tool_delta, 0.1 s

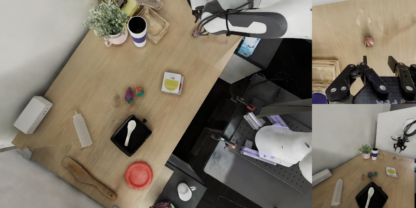R 217 766 441, 1 100 3, 76 1 -65, 53. Camera 902, 0 100 8, 100 0 0

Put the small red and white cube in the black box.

R512494520498496501500
